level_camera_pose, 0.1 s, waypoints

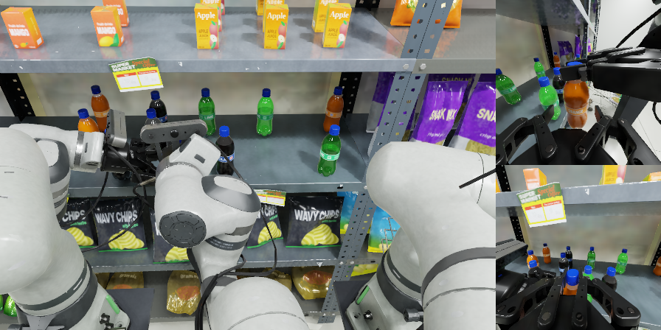R -158 481 673, -19 18 97, 98 0 19, 27. L -173 562 666, 89 38 26, 28 0 -96, 87. Camera 690, 1 64 77, 100 -2 0
R461620418481518597598500519027 L457641417589538526528500404087

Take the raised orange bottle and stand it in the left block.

R460620419482517597598500519000 L460641417589537526528500404088
